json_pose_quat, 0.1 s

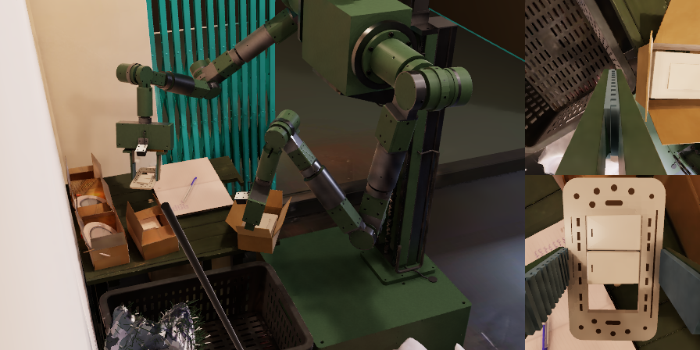R 611 -181 114, 13 27 -95, 89 -45 -1, 64. L 421 170 128, 14 -24 -96, -52 -84 13, 0. Base. Camera 888 1504 1128, -30 -80 -52, -94 35 0
{"right": {"position": [0.611, -0.181, 0.114], "rotation": [0.083, -0.841, -0.518, -0.129], "gripper": 0.064}, "left": {"position": [0.421, 0.170, 0.128], "rotation": [0.097, 0.954, -0.264, 0.101], "gripper": 0.000}, "base": [0.000, 0.000, 0.000]}

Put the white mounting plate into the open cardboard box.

{"right": {"position": [0.580, -0.173, 0.139], "rotation": [0.085, -0.844, -0.511, -0.139], "gripper": 0.052}, "base": [0.000, 0.000, -0.001]}
